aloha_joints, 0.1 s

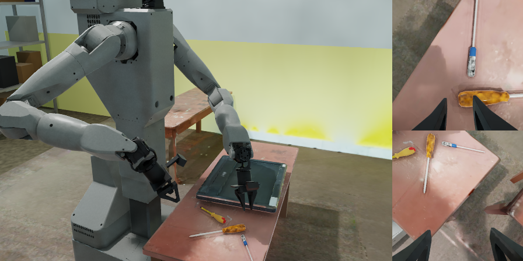R joints 29 -57 -12 111 -17 -36 48, 428 -410 288, 36 41 -84, 75 -66 0, 61. L joints 40 16 -73 -71 48 50 -5, 584 -110 120, 28 -33 -90, -77 -64 -1, 28. Torso joints -364. Base. Camera 981 -1289 893, -44 83 -34, 88 47 0
[0.692, 0.285, -1.266, -1.241, 0.837, 0.864, -0.087, 0.31, 0.504, -1.003, -0.212, 1.934, -0.292, -0.633, 0.839, 0.68, -0.364, 0.000, 0.000, 0.000]

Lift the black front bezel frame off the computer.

[0.624, 0.390, -1.221, -1.364, 0.938, 0.893, -0.219, 0.32, 0.504, -1.006, -0.205, 1.935, -0.292, -0.637, 0.834, 0.69, -0.364, 0.000, 0.000, 0.000]
